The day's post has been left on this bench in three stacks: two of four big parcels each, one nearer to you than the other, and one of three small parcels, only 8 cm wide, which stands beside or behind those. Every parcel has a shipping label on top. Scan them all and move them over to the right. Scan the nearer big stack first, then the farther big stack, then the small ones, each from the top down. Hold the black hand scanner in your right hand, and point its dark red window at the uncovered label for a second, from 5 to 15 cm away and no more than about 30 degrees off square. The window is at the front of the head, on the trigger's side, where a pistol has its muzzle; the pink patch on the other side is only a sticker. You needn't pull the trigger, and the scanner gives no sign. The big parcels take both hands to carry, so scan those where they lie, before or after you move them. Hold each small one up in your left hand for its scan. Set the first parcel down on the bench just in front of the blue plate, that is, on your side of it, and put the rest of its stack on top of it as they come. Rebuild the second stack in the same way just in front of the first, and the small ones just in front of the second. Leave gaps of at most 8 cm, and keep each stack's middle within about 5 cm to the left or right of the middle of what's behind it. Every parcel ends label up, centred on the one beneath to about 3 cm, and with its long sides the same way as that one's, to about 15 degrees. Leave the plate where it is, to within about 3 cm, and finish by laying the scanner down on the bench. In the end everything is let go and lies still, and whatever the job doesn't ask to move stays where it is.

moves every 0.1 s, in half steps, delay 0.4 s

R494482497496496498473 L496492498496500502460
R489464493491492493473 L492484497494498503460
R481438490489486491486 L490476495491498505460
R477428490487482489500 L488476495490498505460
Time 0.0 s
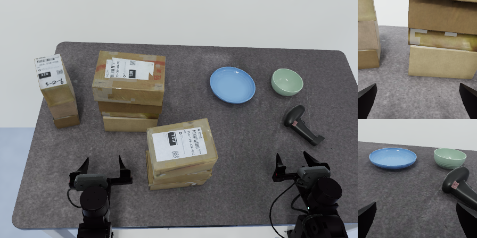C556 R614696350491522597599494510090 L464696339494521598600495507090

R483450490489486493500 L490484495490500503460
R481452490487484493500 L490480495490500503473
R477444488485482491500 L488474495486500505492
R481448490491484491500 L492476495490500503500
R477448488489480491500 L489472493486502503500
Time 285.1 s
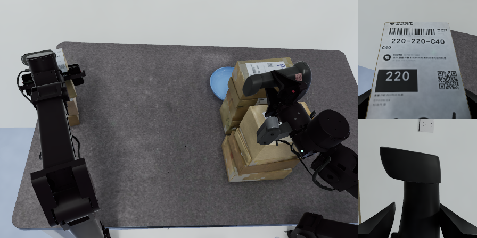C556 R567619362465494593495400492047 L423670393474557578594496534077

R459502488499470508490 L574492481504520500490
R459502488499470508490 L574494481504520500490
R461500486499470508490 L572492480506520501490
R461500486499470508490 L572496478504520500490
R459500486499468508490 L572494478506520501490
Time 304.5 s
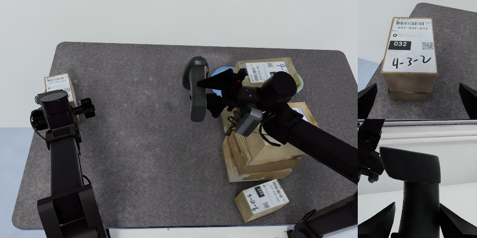C556 R521622351402483492517402506047 L430688377474556578594496534089

hold
hold
hold
hold
hold
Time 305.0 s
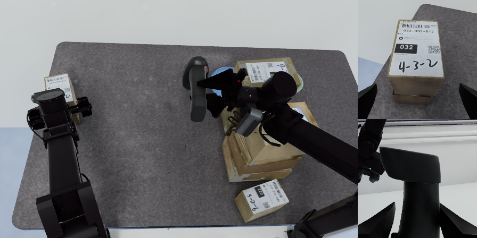C556 R521622351402483492517402506047 L427687377472556578593497536089

hold
L491510513502502498500
L482518526502506496500
L478528542502506498500
L481528551
L491516535
L493512532
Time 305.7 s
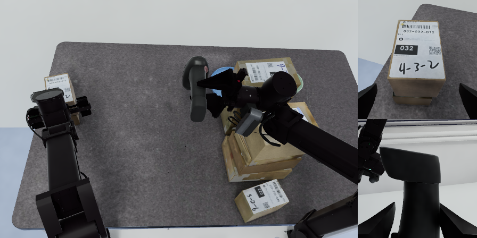C556 R521622351402483492517402506047 L426688379474557578594496535089

L493514535
L493520534
L496510520
L495506516
L494508518
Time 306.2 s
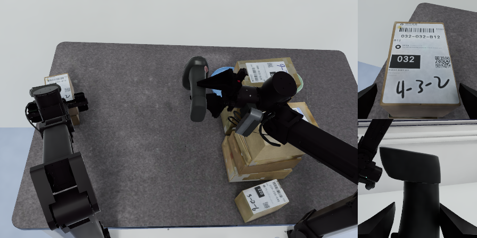C556 R521622351402483492517402506047 L422694388476556579594495532089

L496510518
L497508516
L497506514
L497508514
L497508514
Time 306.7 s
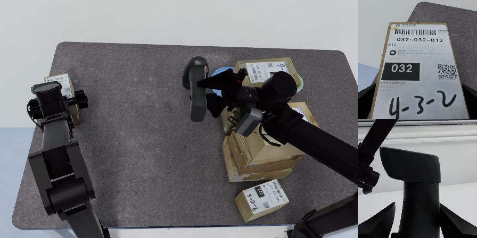C556 R521622351402483492517402506047 L421698392476556579595495532089

L497506512
L499502506
hold
hold
hold
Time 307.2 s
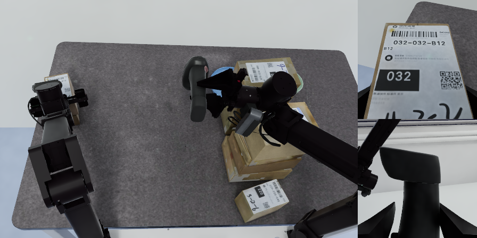C556 R521622351402483492517402506047 L420700395476556579595495532090

L500500502502500500460
L500502502502500500460
L500502500500500498460
L500502500500500498460
L500502500500500500460
L500502500500498500460
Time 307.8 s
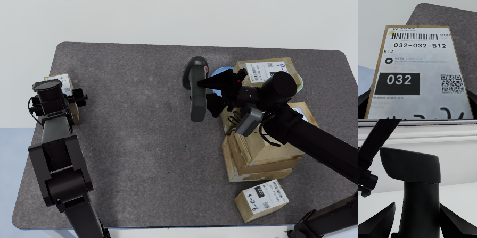C556 R521622351402483492517402506047 L420700396476556580595496532075

L500484500
L502464500
L519442494500504500490
L533422493502508502490
L553430491504514502490
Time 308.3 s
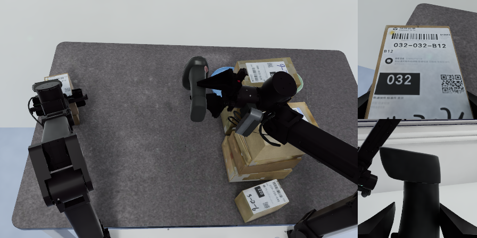C556 R521622351402483492517402506047 L420700396476556580595495532073

L566450486504516502490
L572466480502518502490
L547476488502512502490
L549478488504514502490
L560480483504516504490
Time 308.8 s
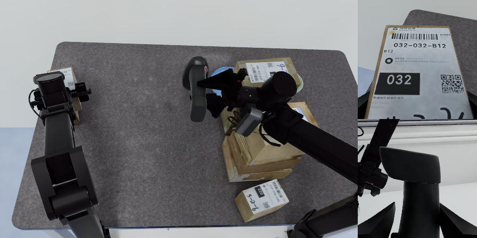C556 R521622351402483492517402506047 L427688393480556580596495528073

L574474481504520504490
L551476491504514502490
L549480488504514502490
L560482483504516502490
L574478479504520502490
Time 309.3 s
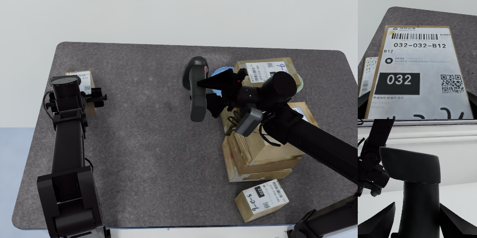C556 R521622351402483492517402506047 L442685389489557581599495517073

L551480487504514502490
L547484486504514502490
L560484483504518502490
L574482479504522502490
L551482487506516503490
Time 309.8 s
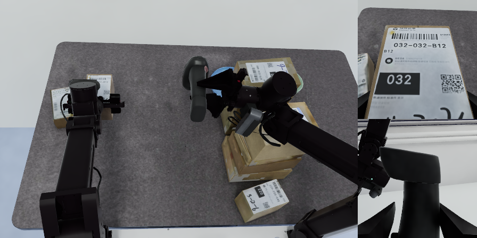C556 R521622351402483492517402506047 L456683384500557582600495504073

L550486484506516501490
L560484481506518501490
L574480479506524501490
L551482487504516500490
L549486486504516502490
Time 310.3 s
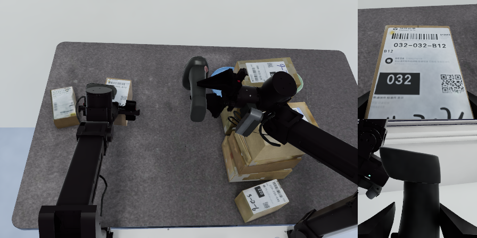C556 R521622351402483492517402506047 L469682380509557582600495492073

L560486481504518502490
L572482476506524501490
L550484484506516501490
L550484484504516500490
L560484481504518500490
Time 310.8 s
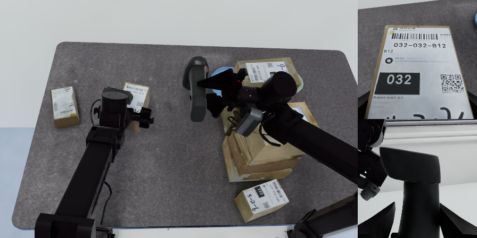C556 R521622351402483492517402506047 L484681375521557579597496477073

L572482476504524498490
L549480486506516499490
L549478486506516499490
L560478481506518499490
L566478480506520499490
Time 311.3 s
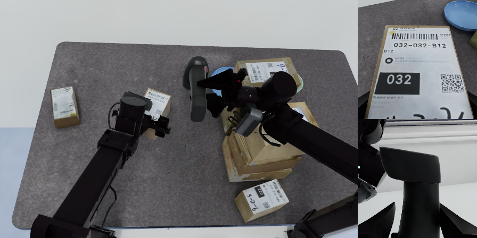C556 R521622351402483492517402506047 L499681370533558574592496462073

L552480485506514499490
L539480489506510499490
L533480493506508497490
L529480495506508497490
L524478496506506497490
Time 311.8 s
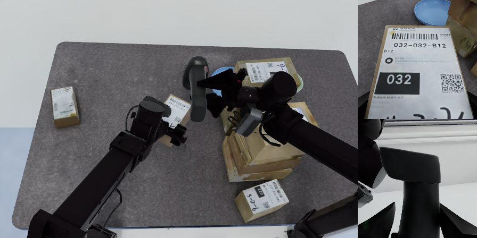C556 R521622351402483492517402506047 L513680364544558569585496448073

L520476500506506497490
L518478500506504497490
L516480499506504499490
L516482499506504499490
L518480498506504497490
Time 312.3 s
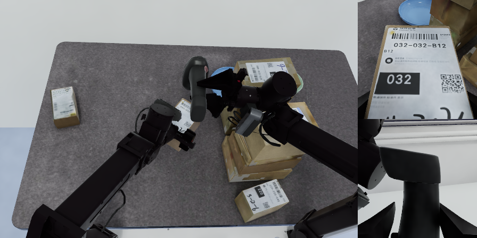C556 R521622351402483492517402506047 L520680361549558565582495443073

L512482501506504497490
L506480503506502497490
L504480504506500497490
L504480504506500497490
L504480504506500497490
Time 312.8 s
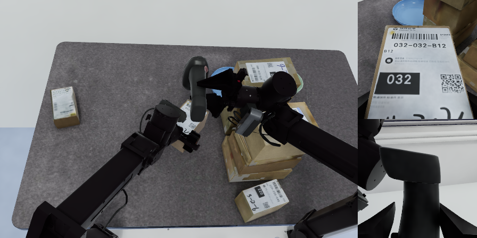C556 R521622351402483492517402506047 L523680360551558564580496440073

L504480504506500497490
L502484504
L502490502
L500496502
hold
hold
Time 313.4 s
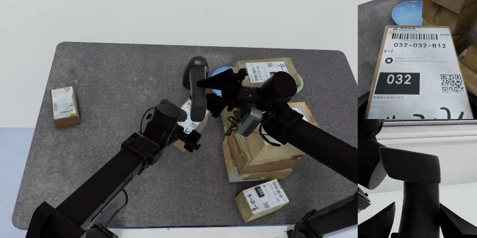C556 R521622351402483492517402506047 L524678361552556565580496440073

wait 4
L502504478500504500490
L504510454502508498490
L510518435502512498490
L515520427502516498490
L512516439502514498490
L514512439502516498490
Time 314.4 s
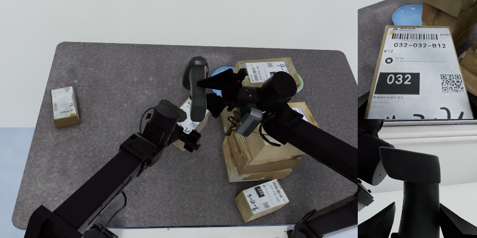C556 R521622351402483492517402506047 L524677359553554565579496439073

L520512432502518498490
L523514424502520498490
L514512453500512500490
L518510457500514502490
L527508444500518502490
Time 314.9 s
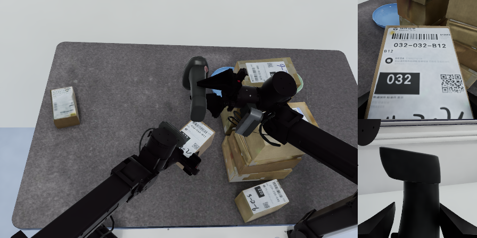C556 R521622351402483492517402506047 L527679343562551560571497430073

L535510427500524500490
L540508433500524502490
L547504442500524502490
L551500446500524502490
L560494455502520502490
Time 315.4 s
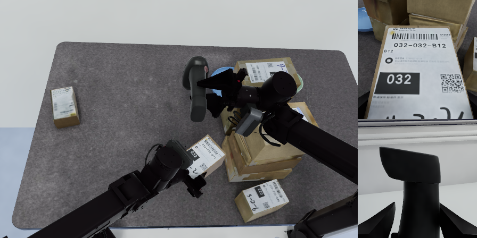C556 R521622351402483492517402506047 L533680328571549551559498419073

L567492464502518502490
L569492470502516502490
L570494480502512502490
L573494488502510502490
L573494492502508502490
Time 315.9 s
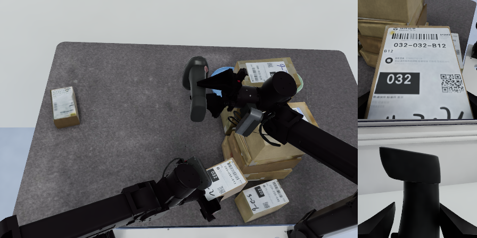C556 R521622351402483492517402506047 L544680315579550536542499409073

L572498498502506502490
L574502505
L572504508502502504490
L569510510
L569520514500502504490
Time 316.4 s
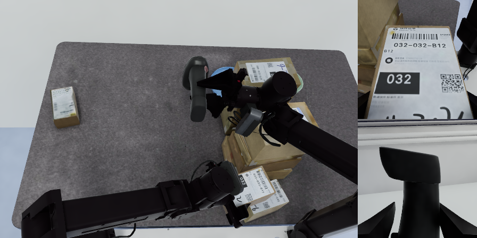C556 R521622351402483492517402506047 L564679311581552528532501405073

L563526514
L537516507
L520522502
L516532499502500502490
L514540499
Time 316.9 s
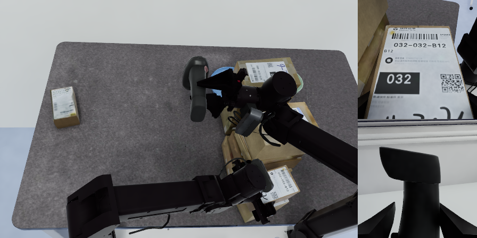C556 R521622351402483492517402506047 L580681313580553527531502405073

L508536501
L504528498
L502524498
L500526498
L500526496
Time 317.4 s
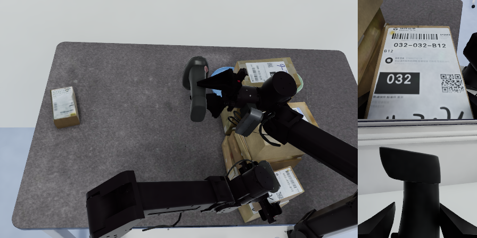C556 R521622351402483492517402506047 L587687315579554527531502405073

L498524498
L498524498
L498522496
L496520496
L494518495
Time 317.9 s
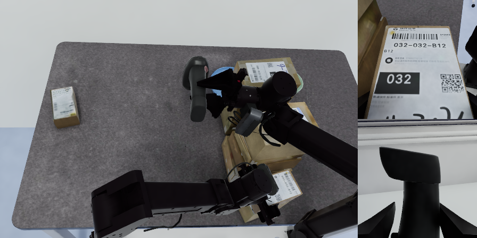C556 R521622351402483492517402506047 L587691315580554527531502405073

L494518495
L494518495
L494518495
L494518497
L494516497
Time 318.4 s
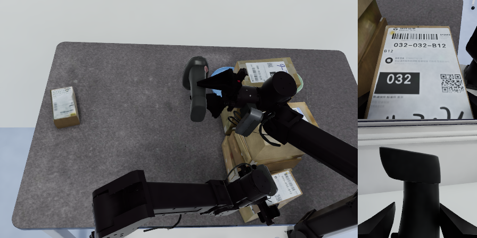C556 R521622351402483492517402506047 L588692315581553527531502405073

L494516497
L494516499
L494514499
L496514498
L496514498
L496512500
L496510500
L496510500
L496508500
L496508500
L496508500
L496508500
L496508500
L496508500
L496508498
L496508498
L496508500
L496508500500500504518
L496508498498500504518
L498504498498500502514
L518462502501502484500
L522454504502500482500
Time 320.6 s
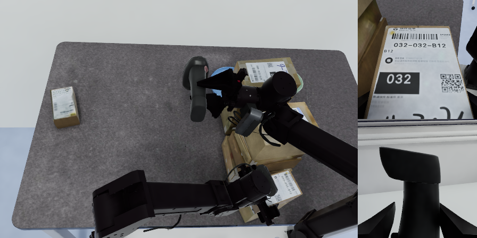C556 R521622351402483492517402506047 L588692315580553528531503405074

L514470501501500488500
L506486501
L490482497
L479472492
L471466489
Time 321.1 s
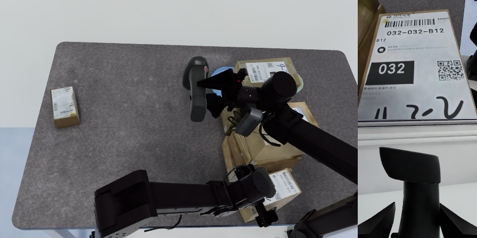C556 R521622351402483492517402506047 L587695315578556528531504405089

L467472487
L465472489
L465472489
L457466488
L449462487
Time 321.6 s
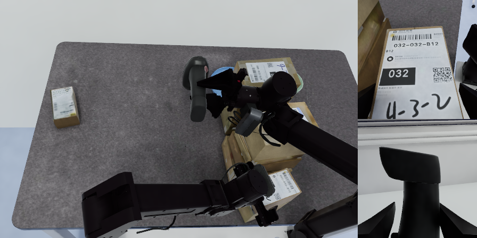C556 R521622351402483492517402506047 L583688314580553528531503405089

L436472498500494502500
L427488512500490502500
L422498519498486504500
L451498514500490504500
L452504518500490502500
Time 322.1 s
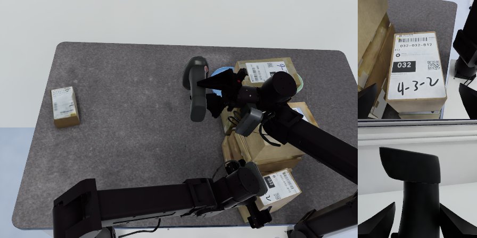C556 R521622351402483492517402506047 L574678310580553527530503405089

L437512527500486502500
L425510531500484502500
L450506520500488500500
L452510520500488502500
L439512527500484502500
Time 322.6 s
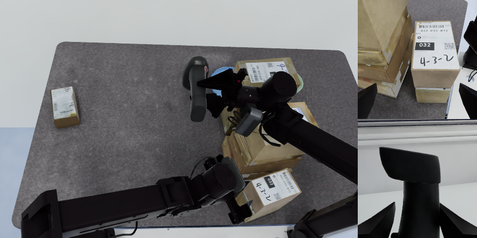C556 R521622351402483492517402506047 L561676313578553532537503407089

L429514534500480500500
L452512522500486500500
L452512522500484502500
L439512529502480502500
L429516534500476502500
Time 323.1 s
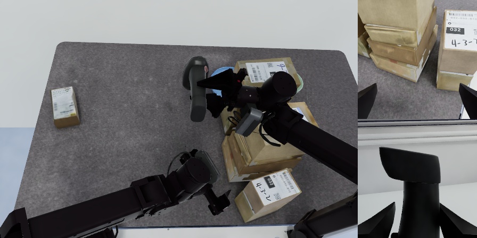C556 R521622351402483492517402506047 L547677319574553542548503412089

L450512524500484502500
L452514524500484502500
L439516529502478500500
L431518534502474500500
L454510522500482502500
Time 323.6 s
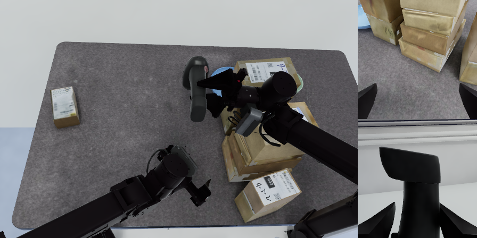C556 R521622351402483492517402506047 L532680327566553553561503421089

L454510522500482502500
L439514529500476500500
L429518534500472500500
L431518534500472500500
L433516534502474500500
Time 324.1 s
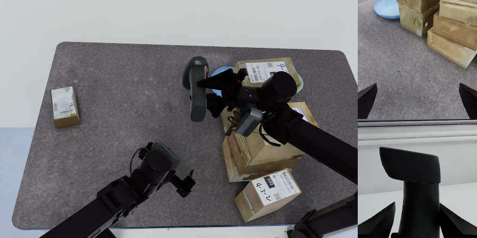C556 R521622351402483492517402506047 L520683333557553563573503432089

L437512532502474500500
L437512532502474500500
L435512534502474500500
L435516532502474500500
L435516532502474500500
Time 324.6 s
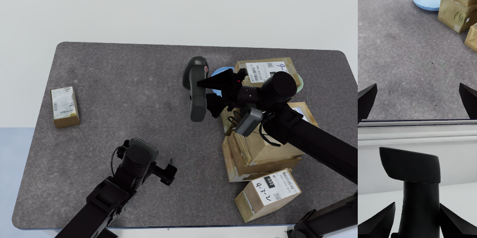C556 R521622351402483492517402506047 L502688342539554575588503452089

L435514532500474500500
L433514534500474500500
L458508522502484502500
L458508522502484502500
L441510529502480500500
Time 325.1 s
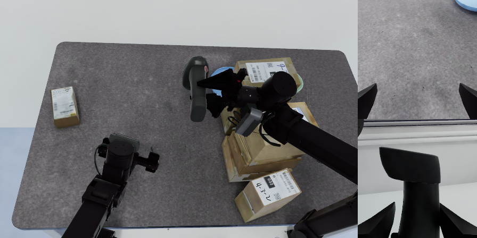C556 R521622351402483492517402506047 L488692349523553581596503471089

L431514532500476500500
L456508522502484500500
L456506524502486500500
L441508529502482500500
L431510534502480500500
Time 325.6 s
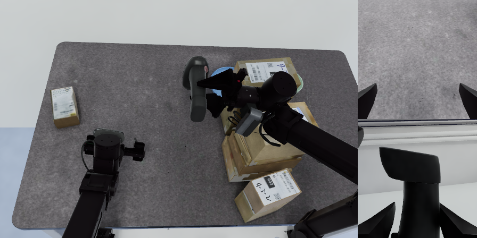C556 R521622351402483492517402506047 L473696357506555584600502491089

L454502524504486500500
L454502524504488502500
L441506529502484500500
L431510532502482500500
L454504524502488500500
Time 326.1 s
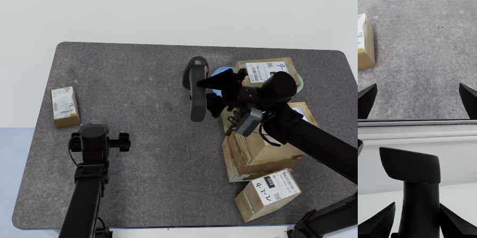C556 R521622351402483492517402506047 L460699362495556583600502505089

L454504524502488500500
L441506527502486500500
L433510528502486500500
L452506522502490500500
L462502519502492500500
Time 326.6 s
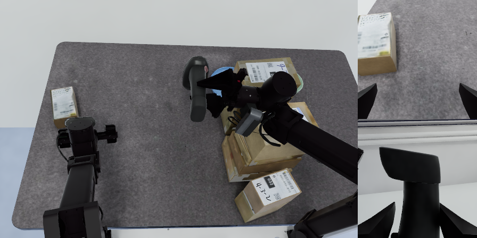C556 R521622351402483492517402506047 L447702369485556582598501518089

L464502517500494500500
L465504513500494500500
L473504510500494500500
L479502508
L481500508
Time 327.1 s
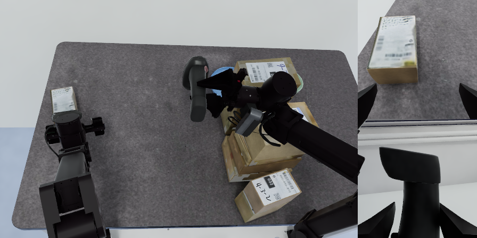C556 R521622351402483492517402506047 L435705374477556580596501527089

L481500506502496500500
L483502507
L483502507500496500500
L484500505
L490500501
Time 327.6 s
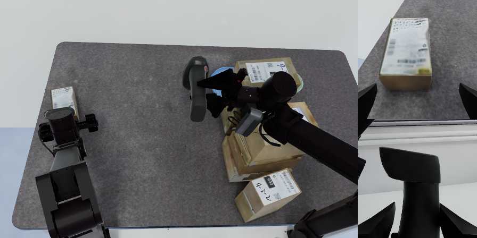C556 R521622351402483492517402506047 L430706376475556579595500530089

L496502500
hold
hold
hold
L488508503500504502500
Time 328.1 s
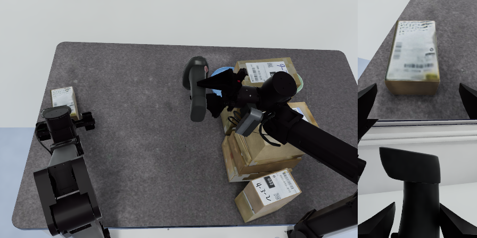C556 R521622351402483492517402506047 L427706378473556579595500532089

L477514508500508500500
L474524526502508500500
L480530544502506502500
L484530549
L486524543
L489518535
L494510518
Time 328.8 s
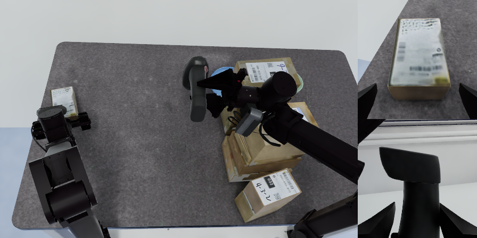C556 R521622351402483492517402506047 L423710380476556579596499529089

L495508514
L492510517
L494512518
L497510514
L495508512
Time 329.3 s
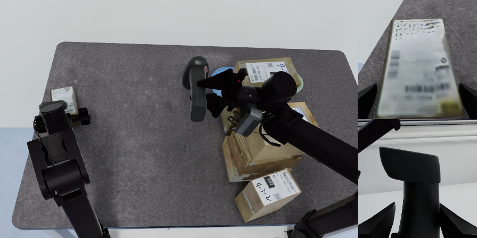C556 R521622351402483492517402506047 L421716389478556580596500527089

L495510512
L495510512
L495508510
L495504506
L498502502
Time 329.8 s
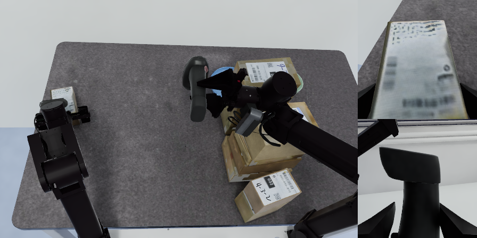C556 R521622351402483492517402506047 L420718393478556580596500527089

hold
hold
hold
hold
hold
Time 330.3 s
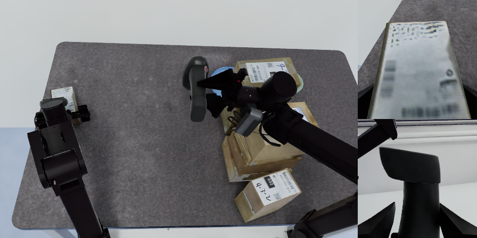C556 R521622351402483492517402506047 L419719394478556580596500527090

L500502500500500500460
L500502500500500500460
L500502500500500500460
L500502498500500500460
L500502498500500500460
L500502500500500500460
L500476498
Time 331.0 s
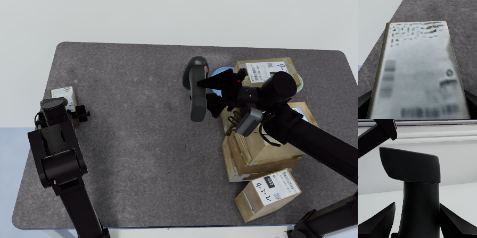C556 R521622351402483492517402506047 L419719394477556580596500527073

L500450498
L525422494500506500490
L549406492504510502490
L564426486502514500490
L568452482500516500490
